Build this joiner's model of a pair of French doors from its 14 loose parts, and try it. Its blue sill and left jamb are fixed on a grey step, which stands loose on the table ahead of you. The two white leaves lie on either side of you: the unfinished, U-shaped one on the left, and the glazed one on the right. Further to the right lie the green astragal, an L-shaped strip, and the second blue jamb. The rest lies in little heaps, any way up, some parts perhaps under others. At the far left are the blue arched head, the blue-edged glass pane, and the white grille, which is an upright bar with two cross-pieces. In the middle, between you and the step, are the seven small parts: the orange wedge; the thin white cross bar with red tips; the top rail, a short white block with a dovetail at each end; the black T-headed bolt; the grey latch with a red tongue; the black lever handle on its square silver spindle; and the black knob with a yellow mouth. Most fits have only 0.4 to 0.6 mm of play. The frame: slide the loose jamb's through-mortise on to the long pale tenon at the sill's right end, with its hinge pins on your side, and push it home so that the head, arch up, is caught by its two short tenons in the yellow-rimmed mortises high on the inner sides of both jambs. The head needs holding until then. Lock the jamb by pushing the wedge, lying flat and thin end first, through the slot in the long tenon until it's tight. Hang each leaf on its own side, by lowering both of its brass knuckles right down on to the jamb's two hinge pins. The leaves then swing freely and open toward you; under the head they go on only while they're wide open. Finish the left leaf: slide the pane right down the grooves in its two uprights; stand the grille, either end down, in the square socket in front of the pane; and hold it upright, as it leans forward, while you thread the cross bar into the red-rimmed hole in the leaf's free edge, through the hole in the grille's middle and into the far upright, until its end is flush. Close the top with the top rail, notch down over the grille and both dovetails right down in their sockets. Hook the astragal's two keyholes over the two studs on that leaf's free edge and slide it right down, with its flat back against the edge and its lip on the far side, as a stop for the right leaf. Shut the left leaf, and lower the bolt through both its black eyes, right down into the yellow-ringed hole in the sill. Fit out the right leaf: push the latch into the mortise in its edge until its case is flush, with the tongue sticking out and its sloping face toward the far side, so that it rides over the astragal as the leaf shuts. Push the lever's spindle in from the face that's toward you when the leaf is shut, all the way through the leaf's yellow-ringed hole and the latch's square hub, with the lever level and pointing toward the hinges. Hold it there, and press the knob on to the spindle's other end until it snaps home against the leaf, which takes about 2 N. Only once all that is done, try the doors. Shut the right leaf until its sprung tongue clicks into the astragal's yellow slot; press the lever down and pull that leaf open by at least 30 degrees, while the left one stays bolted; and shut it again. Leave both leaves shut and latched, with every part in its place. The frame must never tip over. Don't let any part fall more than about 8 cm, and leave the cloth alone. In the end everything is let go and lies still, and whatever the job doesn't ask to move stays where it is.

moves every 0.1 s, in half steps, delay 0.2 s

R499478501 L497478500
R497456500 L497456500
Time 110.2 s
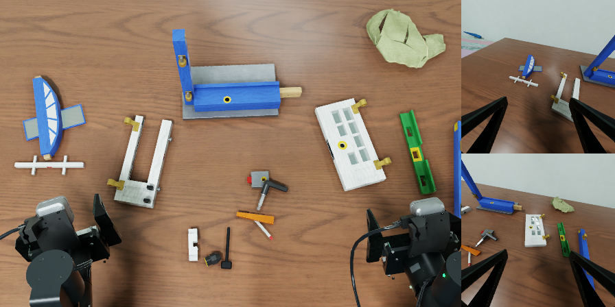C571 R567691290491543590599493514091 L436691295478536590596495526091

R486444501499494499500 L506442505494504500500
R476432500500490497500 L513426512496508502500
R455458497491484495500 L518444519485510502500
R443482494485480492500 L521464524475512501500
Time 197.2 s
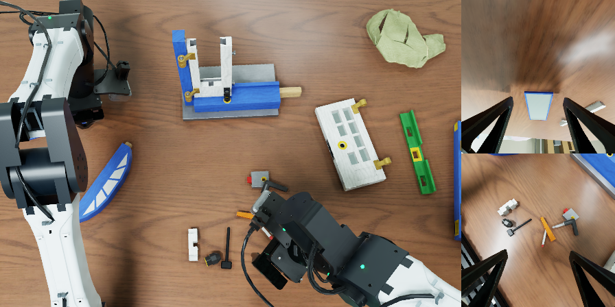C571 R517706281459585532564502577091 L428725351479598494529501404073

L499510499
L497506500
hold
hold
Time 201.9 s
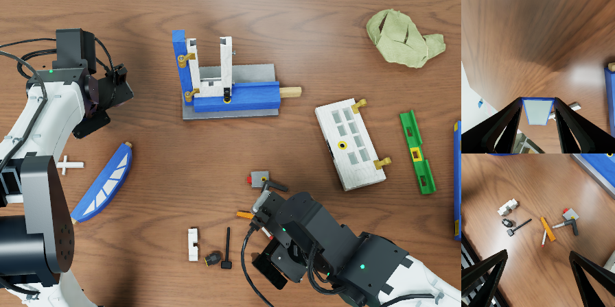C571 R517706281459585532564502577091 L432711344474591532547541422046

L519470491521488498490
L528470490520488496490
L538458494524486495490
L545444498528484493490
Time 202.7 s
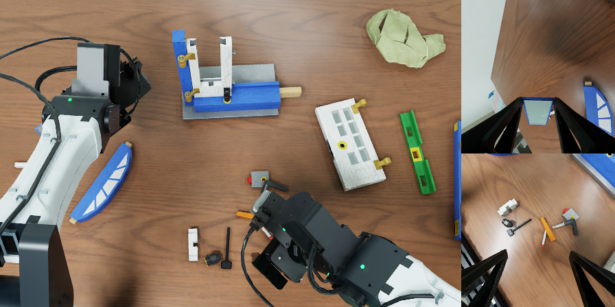C571 R517706281459585532564502577091 L443696343473580554554559440046

L532458497522484490490
L531458498521486489490
L528460499521486489490
L530460500522488488490
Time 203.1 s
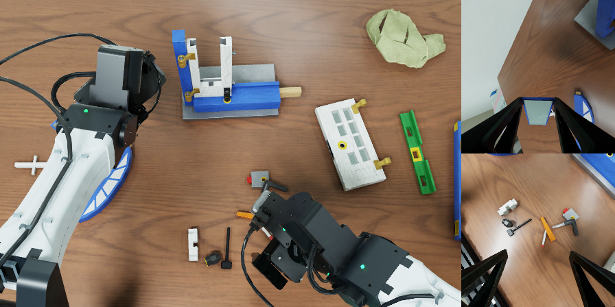C571 R517706281459585532564502577091 L451688343474573563560563451046

L530454503523488486490
L531450504523488486490
L534438510526488483490
L539426514530490482490
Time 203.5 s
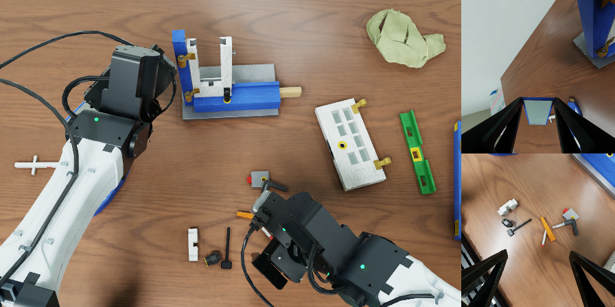C571 R517706281459585532564502577091 L457681342476567570566564461046

L540420512530490479490
L542416511531490477490
L542418511531488477490
L540422509530488476490
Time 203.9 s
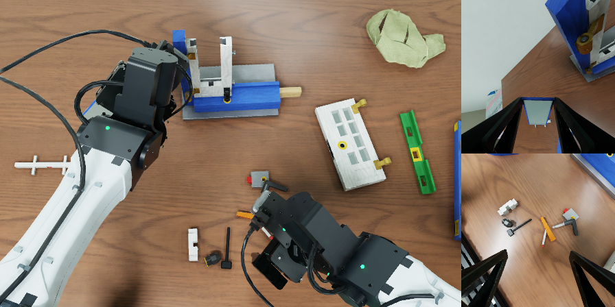C571 R517706281459585532564502577091 L464674342479561576572562470046

L539422511528488475490
L537420509528490475490
L537418509528490475490
L539420508528492475490
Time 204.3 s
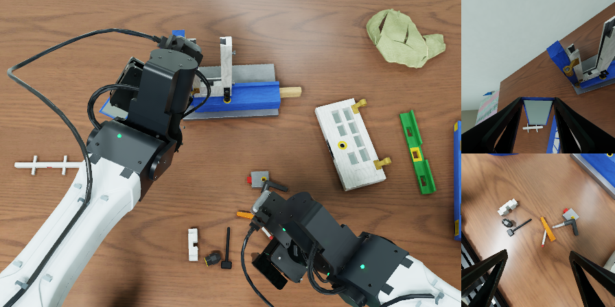C571 R517706281459585532564502577091 L471666342482554582579557480046

L539422508528492472490
L537422507526492472490
L536422505526492472490
L538420505525492469490
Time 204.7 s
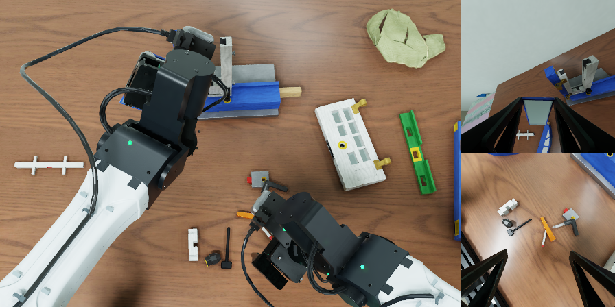C571 R517706281459585532564502577091 L478659342486546588586550488046

L541430508523492469490
L546436512523492469490
L547442513520494469490
L546452515517494472490
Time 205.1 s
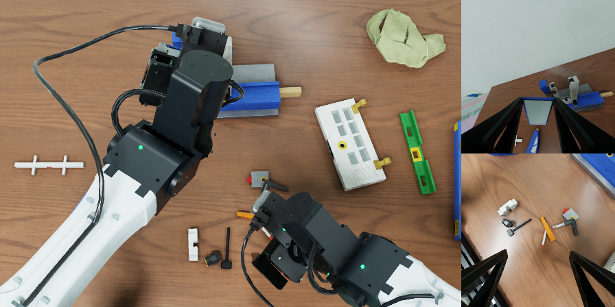C571 R517706281459585532564502577091 L485651341490539592592538494046

L546454515516494471490
L546454515516496471490
L546448512515496468490
L544444511515496468490
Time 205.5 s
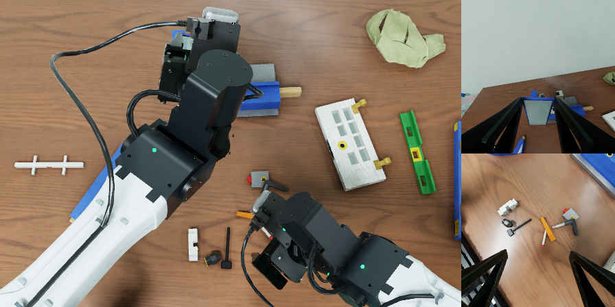C571 R517706281459585532564502577091 L492643341494531595597525498046

L531454523513496471490
L516464533512494475490
L502478545508496483490
L497488548504498490490
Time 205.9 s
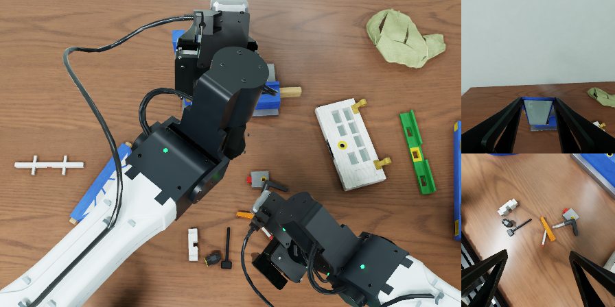C571 R517706281459585532564502577091 L498636341498524597600510500046

L492490544503500494490
L495492544
L499490543501504496490
L499492543
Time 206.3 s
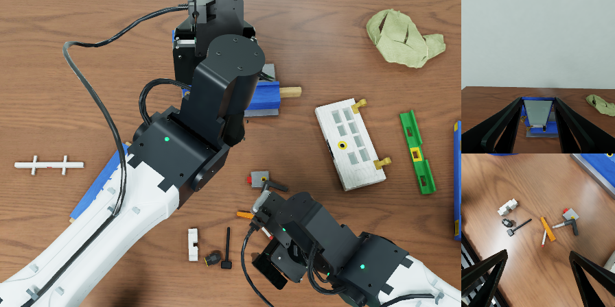C571 R517706281459585532564502577091 L497635345497522597600504502046

L499492540501504496490
L502492531
L502488531
L499486534
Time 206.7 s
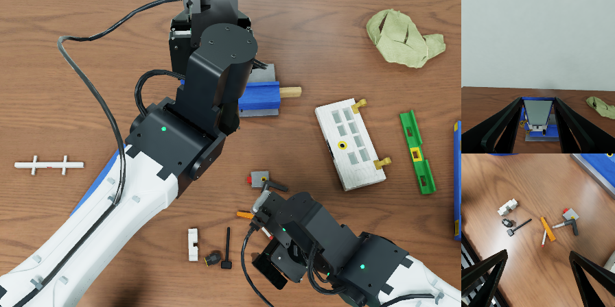C571 R517706281459585532564502577091 L496636349498522597600503502046

L496486537503502497490
L496488534
L500490527
L503490524
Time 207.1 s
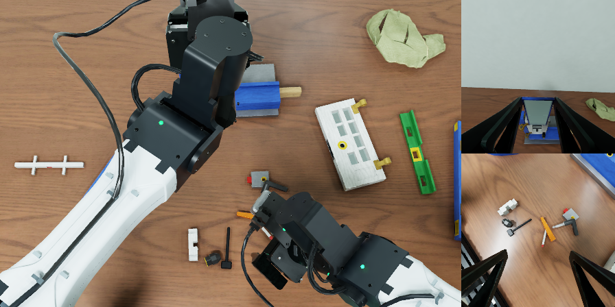C571 R517706281459585532564502577091 L495635351498522598600502502046

L502490521
L501490523
L501490523
L501494517
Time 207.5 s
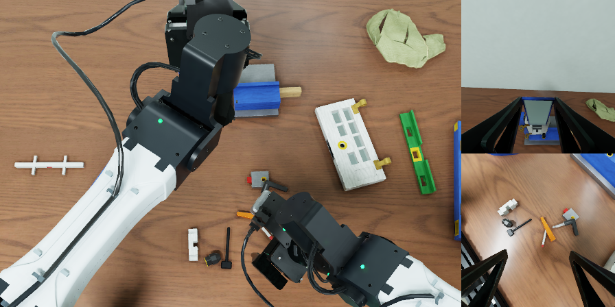C571 R517706281459585532564502577091 L495635351498522598600501501046

L502496510
L502498504
hold
hold
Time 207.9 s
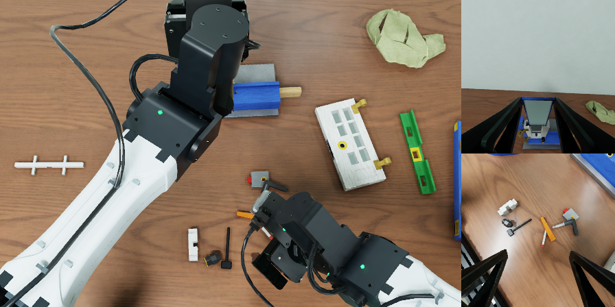C571 R517706281459585532564502577091 L495634354499521598600500501046

hold
L499506501
L499512501
L497520500496500502490
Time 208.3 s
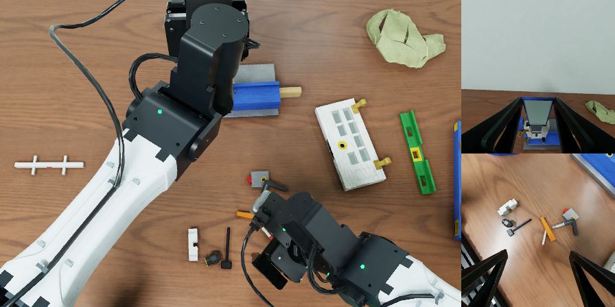C571 R517706281459585532564502577091 L495634354499521598600501501046

L497528500494500503490
L496526502496500502490
L497526503
L497530503
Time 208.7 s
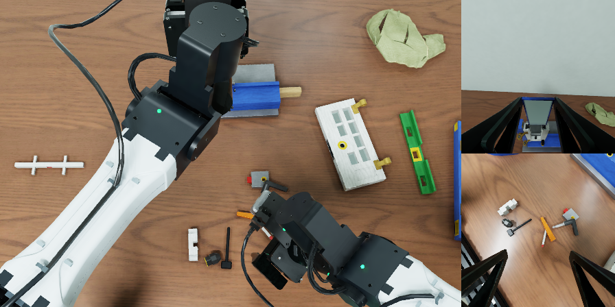C571 R517706281459585532564502577091 L495633354499519598600500501046

L499536501494498503490
L497534500494498503490
L497534497493498502490
L497534497493500502490
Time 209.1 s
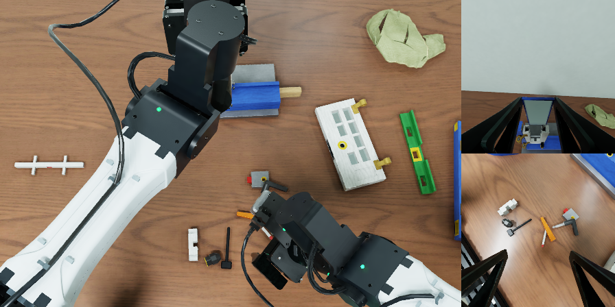C571 R517706281459585532564502577091 L495632355499518598600499501046

L497534497493500502490
L497534497493500502490
L498528496494500503490
L500516497
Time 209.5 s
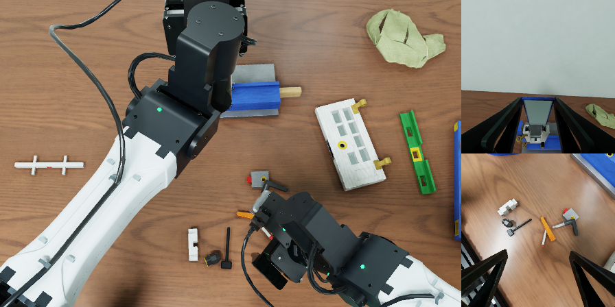C571 R517706281459585532564502577091 L495634355499519598600499501046

L500508497
hold
hold
hold
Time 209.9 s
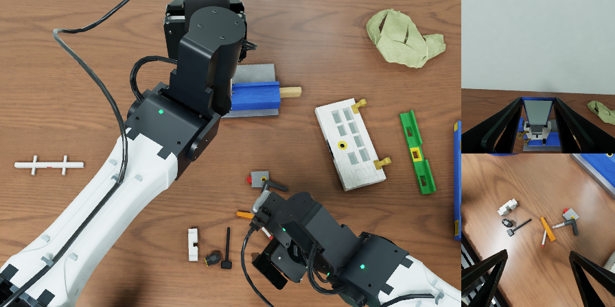C571 R517706281459585532564502577091 L494637355499521598600501501046

L501496499
hold
L500502500
L500506503
L497510503
L497512503
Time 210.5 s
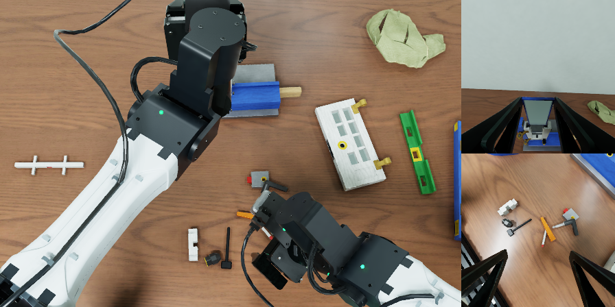C571 R517706281459585532564502577091 L494637355499521598600501501046

L497510503
L497506503
L497504503
L497502503
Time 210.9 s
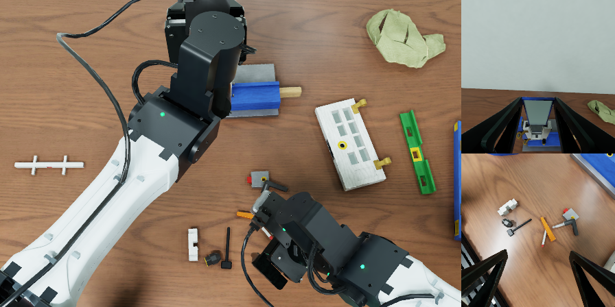C571 R517706281459585532564502577091 L495639355499521598600500501046

L497504503
hold
hold
hold
hold
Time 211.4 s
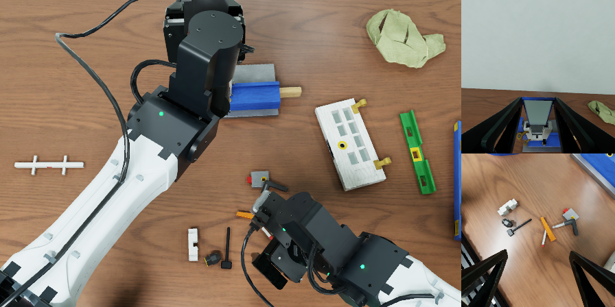C571 R517706281459585532564502577091 L494639355499521598600500501046

L500504500
L500508500
L500510500
L500510500
L500508500
L500506500
hold
